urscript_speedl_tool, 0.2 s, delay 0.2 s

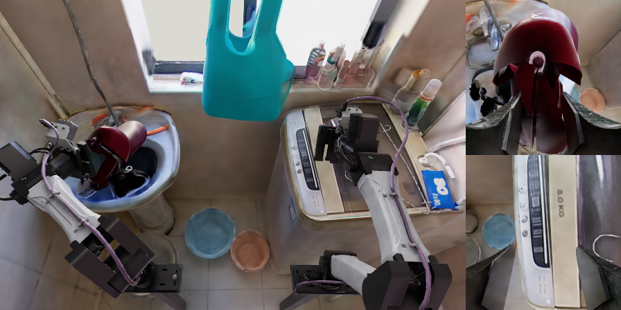R 302 668 483, 0 62 78, 100 4 -3, 71. L -384 640 437, 26 36 90, 96 -5 -26, 44. Camera 1664, 1 82 57, 100 -1 0

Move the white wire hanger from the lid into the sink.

speedl(in_tool([-0.012, 0.073, 0.044, -0.55, -0.06, 0.45]), a=5) # right
rq_move(77) # right
speedl(in_tool([-0.001, 0.004, 0.001, 0.00, 0.01, 0.00]), a=5) # left
rq_move(255) # left
